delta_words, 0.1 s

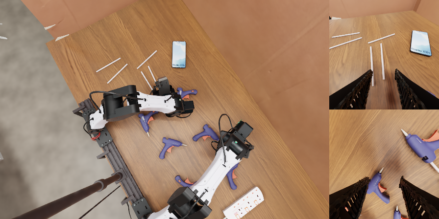R 281 909 27, 19 98 3, -27 8 -96, 61. L -17 934 314, -28 54 79, 95 1 32, 45. Camera 999, 1 98 21, 100 -1 0

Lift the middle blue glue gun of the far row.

R left 13 down 19 away 20 tipnear 1 cw 16 open 1 L close 1
